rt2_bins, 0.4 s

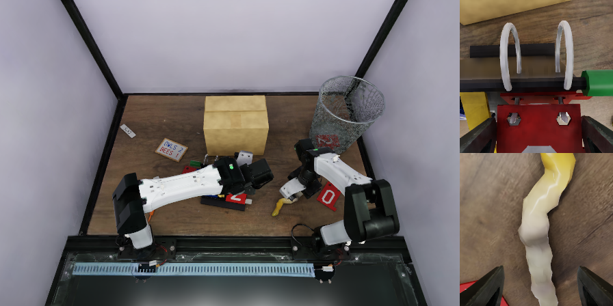R 212 -258 50, -1 0 -100, 82 57 -1, 58. L 196 -20 173, 48 -7 -88, -19 -98 -2, 64. Camera -172 3 959, 52 1 -86, 0 -100 -1

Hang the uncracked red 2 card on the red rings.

0 128 128 128 128 127 128 101 127 129 127 129 129 128 46
